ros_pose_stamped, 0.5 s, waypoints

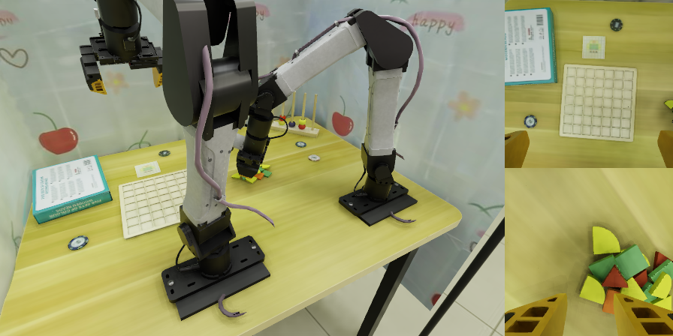R 228 34 47, 26 7 -96, 73 -67 15, 34. L 274 281 312, 47 2 -88, 2 -100 -2, 94. Camera -331 327 474, 73 -40 -56, -48 -88 0
right_pose: {position: {x: 0.2280, y: 0.0341, z: 0.0472}, orientation: {x: 0.903, y: 0.406, z: 0.136, w: 0.023}}
right_gripper: {position: 0.0336}
left_pose: {position: {x: 0.2737, y: 0.2809, z: 0.3117}, orientation: {x: -0.970, y: -0.007, z: -0.242, w: 0.011}}
left_gripper: {position: 0.0940}

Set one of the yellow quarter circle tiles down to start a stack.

right_pose: {position: {x: 0.2277, y: 0.0258, z: 0.0487}, orientation: {x: 0.900, y: 0.411, z: 0.141, w: 0.034}}
right_gripper: {position: 0.0327}
